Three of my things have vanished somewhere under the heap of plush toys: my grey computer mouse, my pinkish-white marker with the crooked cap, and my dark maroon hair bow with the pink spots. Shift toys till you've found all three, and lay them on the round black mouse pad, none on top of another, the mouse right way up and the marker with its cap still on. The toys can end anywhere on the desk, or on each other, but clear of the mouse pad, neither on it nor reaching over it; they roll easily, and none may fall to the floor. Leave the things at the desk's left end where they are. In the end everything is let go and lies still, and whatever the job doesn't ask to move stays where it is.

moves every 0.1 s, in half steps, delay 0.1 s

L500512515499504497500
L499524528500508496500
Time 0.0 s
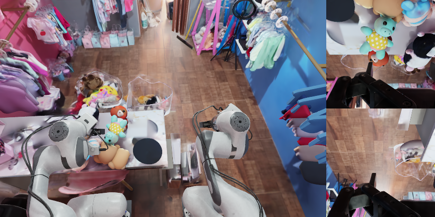C556 R559718370497588548400500494088e550677220 L406723363497589546400499496087e426676216

L498538549499512493500
L501550568498516490500
L505558580498520488495
L506562587497522486495
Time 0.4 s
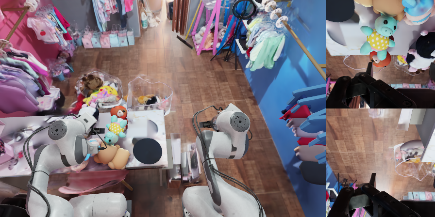C556 R559718370497588548400500494088e550677220 L405728368501589546400501500087e423671220

L502562590497522486495
L502558592497522488500
L499554593497520488500
L498554595497520488500
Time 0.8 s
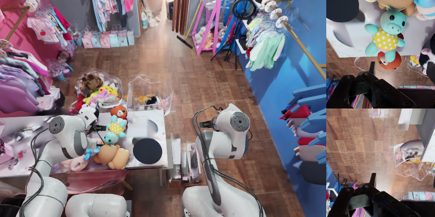C556 R559718370497588548400500494088e550677220 L406739379514589544401509512081e413661235

L496554596498520490500
L494554595498520490500
L494556595498520490494
L491556596497520492494
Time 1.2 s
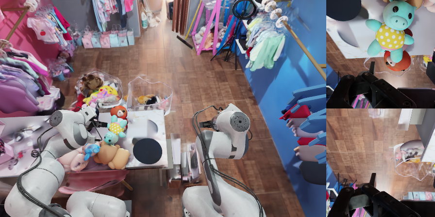C556 R559718370497588548400500494088e550677220 L406748390524588541404517522079e407655253

L491556596499520493493
L488556597499520493500
L488556597500520496500
L489556596499518497500
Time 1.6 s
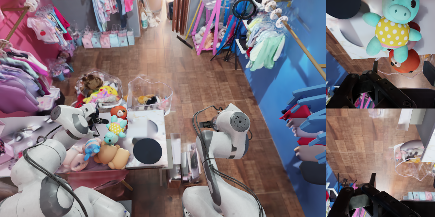C556 R559718370497588548400500494088e550677220 L406756400533586538407523530072e405652269

L492538573498514499500
L495536567497514501500
L498534560498514499500
L498534556499514497500
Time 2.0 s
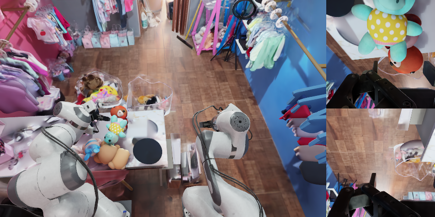C556 R559718370497588548400500494088e550677220 L405763409538585536410525535072e411651287

L496526544498510499500
L499524539497508501500
L503522534497506501500
L505518528500506500500
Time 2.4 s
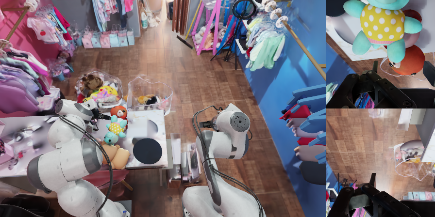C556 R559718370497588548400500494088e550677220 L405767414541585533412527539072e420652298

L505516524
L506514522
L507512520
L508512521499504497500
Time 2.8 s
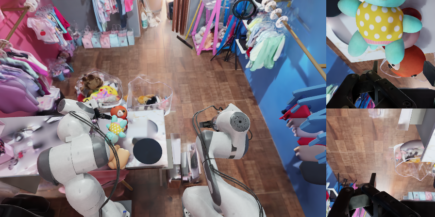C556 R559718370497588548400500494088e550677220 L406771416541585533412526540072e424654304

L507512518
L504508517
L503504514
L502498512
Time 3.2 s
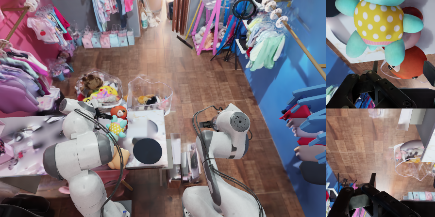C556 R559718370497588548400500494088e550677220 L406773418541586532412527540072e426655307

L504496511
L505494509
L503496508
L502498505
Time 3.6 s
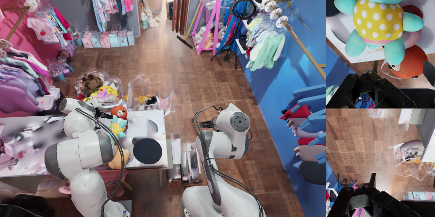C556 R559718370497588548400500494088e550677220 L407772419542585532413528541072e427656308

hold
hold
hold
hold
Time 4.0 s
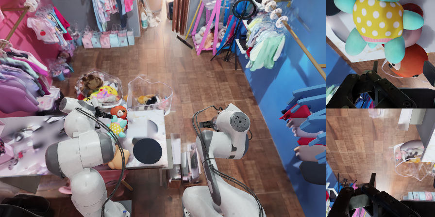C556 R559718370497588548400500494088e550677220 L407772419542585532413528541072e428656309

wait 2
L507514503
L514528508502502501500
L522548514
L527564518
L524568521
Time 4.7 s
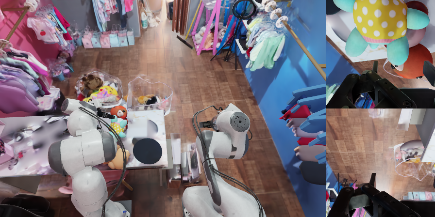C556 R559718370497588548400500494088e550677220 L410776420544584532414528542072e429657311

L518564523498500506500
L510550522497500507500
L505538519499498506500
L500522515
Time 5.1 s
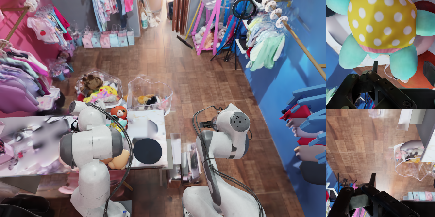C556 R559718370497588548400500494088e550677220 L415785423543585531414529542072e434661318

L495514511
L492506508
L493502506
L493500506
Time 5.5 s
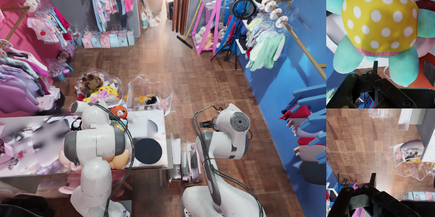C556 R559718370497588548400500494088e550677220 L415787423543585531414529542072e435663320

L494500504
L494500504502498505460
L494500504502498505460
L495500502501500503460
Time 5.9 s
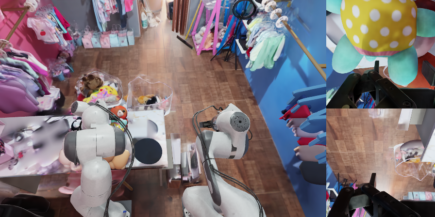C556 R559718370497588548400500494088e550677220 L415787424543585531414528542064e435663320

L497500501501500503460
L498500499500500500460
L498500499500500500462
L498500499500500500468
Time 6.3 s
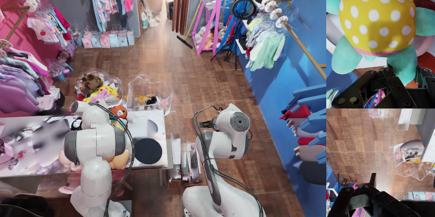C556 R559718370497588548400500494088e550677220 L414787424542585531413527542032e435663320

L498498499500500500468
L498498499500500500468
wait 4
L501492498
L503484499
L503472499
L503462499
L507438499
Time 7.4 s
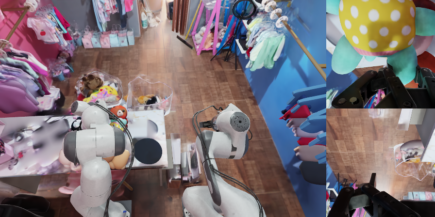C556 R559718370497588548400500494088e550677220 L414787425541585532413526543032e434662319

L512416498
L531410505498502499490
L552410510497504501490
L548438505
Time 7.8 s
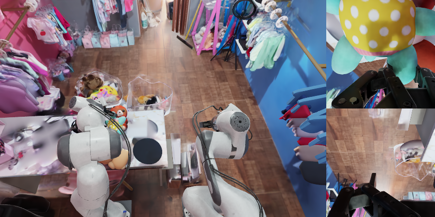C556 R559718370497588548400500494088e550677220 L415775427541586531414524545032e432659314

L535464500
L517486492
L507496490
L505498489
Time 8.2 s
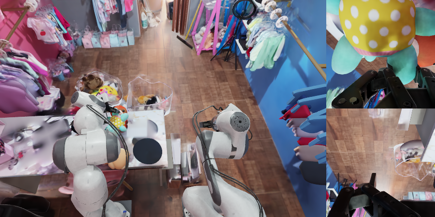C556 R559718370497588548400500494088e550677220 L419771428541586531415524547032e431658311

L505498489
L506498492
L506498492
L505498493
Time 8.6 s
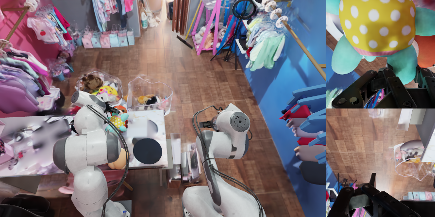C556 R559718370497588548400500494088e550677220 L419771427540586530414524545032e431657311

L503498493
L502498496
hold
hold
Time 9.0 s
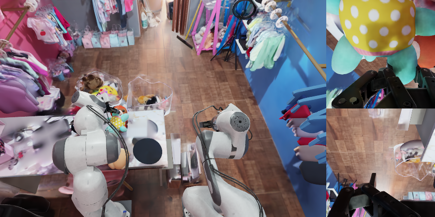C556 R559718370497588548400500494088e550677220 L420771427541586530414525545032e431657311

hold
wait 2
L526496511501508503490
L551492522502514505490
L576490535501518507490
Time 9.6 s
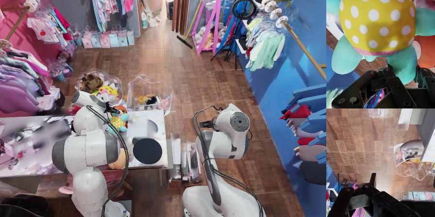C556 R559718370497588548400500494088e550677220 L421771427541586530415525546032e431657310

L588490544502518510490
L587496551502518510490
L582502553502516512490
L576510557501514513490
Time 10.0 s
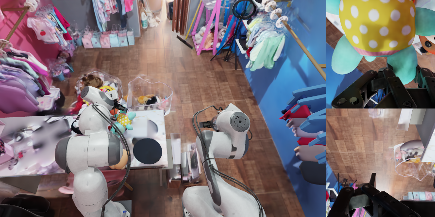C556 R559718370497588548400500494088e550677220 L437767431542587526420522556032e435658311

L575514559500514515490
L575518559500514515490
L577520559501516513490
L577528559499516513490
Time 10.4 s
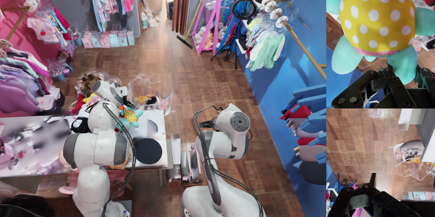C556 R559718370497588548400500494088e550677220 L449767436540589524424517563032e440661314

L578534557499516513490
L578546556498518514490
L577554555498518514490
L574564551497518512490
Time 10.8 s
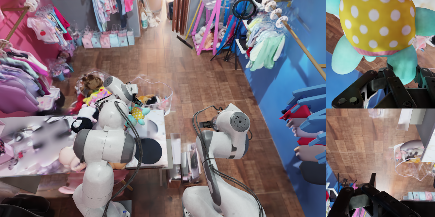C556 R559718370497588548400500494088e550677220 L460769442538590522428513569032e445664318

L572572551497518512490
L566580548497518512490
L562586548498518510490
L556592546498518510490
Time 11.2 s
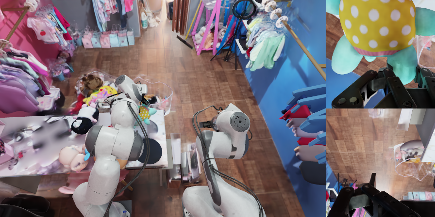C556 R559718370497588548400500494088e550677220 L471776446535592519434509575032e451671324

L552596546498518510490
L534576538499514508490
L522576534499512506490
L513574530501510503490
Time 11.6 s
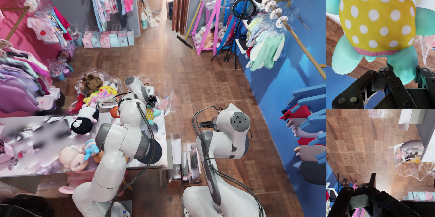C556 R559718370497588548400500494088e550677220 L480786450531594516439507579032e456679330

L510572526499508502490
L507562525502506501490
L506558522
L505554519
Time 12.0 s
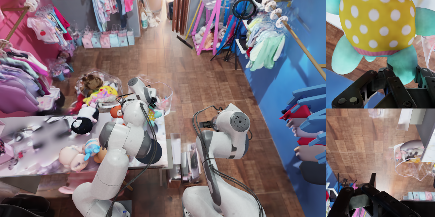C556 R559718370497588548400500494088e550677220 L481793451530594515440506580032e458683333

L504552517
L502548516
L502546516
L502544516
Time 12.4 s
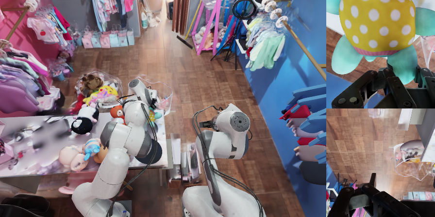C556 R559718370497588548400500494088e550677220 L481796451529594515441506580032e458685334

L504546517
L504544515
L504542515
L504536515502502496536
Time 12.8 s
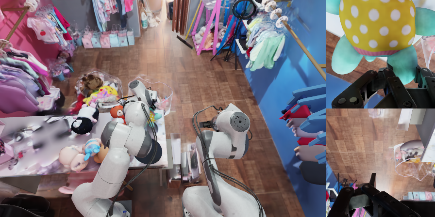C556 R559718370497588548400500494088e550677220 L481798452529595515441506580032e458686335

L504532515502502496536
L504530515502502496536
L503530514502502496526
L502530512500502496517
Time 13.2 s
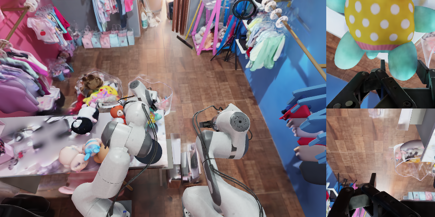C556 R559718370497588548400500494088e550677220 L481799452529594515441505580056e458687335

L500530511502502496507
L501522509
L502512505
L503500503
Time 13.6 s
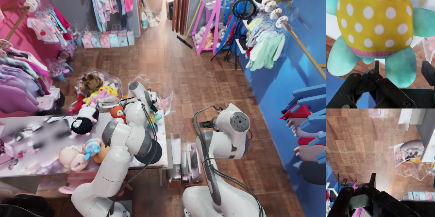C556 R559718370497588548400500494088e550677220 L481803453531594515441506581068e458689337

L504494502
L501492498
L500494496
L498496495
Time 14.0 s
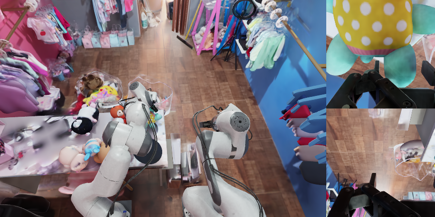C556 R559718370497588548400500494088e550677220 L481803454531594516442506581068e458690337

L498498495
L498498495
L498498495
L498498495
L498498495
L498498495
L498498495
L498498495
L498496495
L500498496
hold
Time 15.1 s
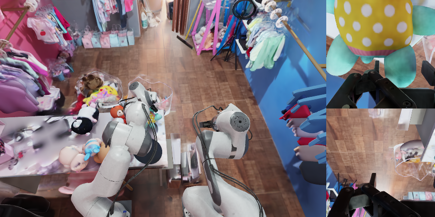C556 R559718370497588548400500494088e550677220 L481803454531594516442506581068e458689337

hold
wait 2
L496482498
L489464495
L476442485
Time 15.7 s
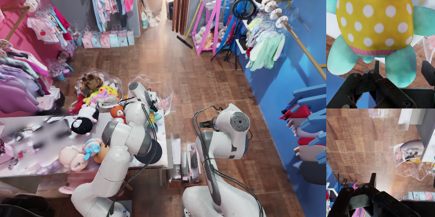C556 R559718370497588548400500494088e550677220 L481801453532594516441506581068e457687336

L461428474
L447430457493494501500
L438436443489488500500
L431454427486482498500
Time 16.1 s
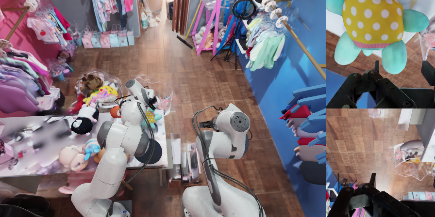C556 R559718370497588548400500494088e550677220 L475791451532593517440506580068e454681333

L430470420483478499500
L430480415481476498500
L430482415481476498500
L432482416481476498500
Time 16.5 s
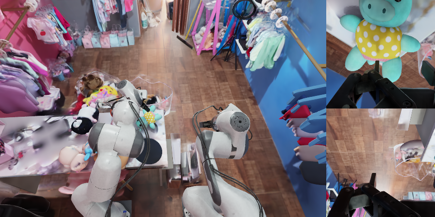C556 R559718370497588548400500494088e550677220 L464788442531594514432511573068e449673327

L431480418482476497500
L432478420482476497500
L432476420484476497500
L431476422484474497500
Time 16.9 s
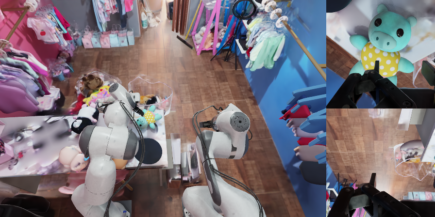C556 R559718370497588548400500494088e550677220 L453787431531594511425517564068e444666321

L433474423484474497500
L432474425484474497495
L434474426485474495495
L433474428485474495500
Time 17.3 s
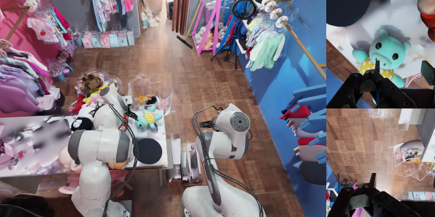C556 R559718370497588548400500494088e550677220 L444785422531595509419521555065e439661316

L433474428485474495500
L432472429485474495500
L432472429485474495500
L432470431485474495500
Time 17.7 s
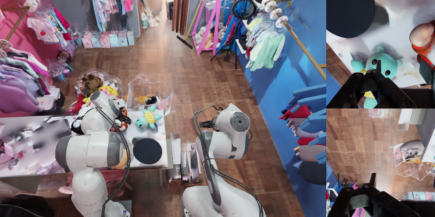C556 R559718370497588548400500494088e550677220 L432783410532595507414526543063e432656308

L429470432485474495500
L428470434485474495500
L427470436485472494500
L427470436485472494500
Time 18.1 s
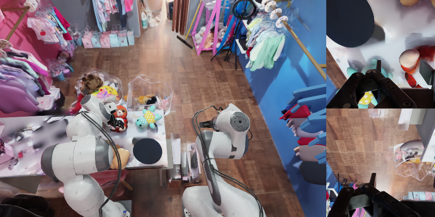C556 R559718370497588548400500494088e550677220 L424782401532595504410529533063e425654302

L426470435486472496500
L426470435486472496500
L426468435486472496500
L425468437487472494500
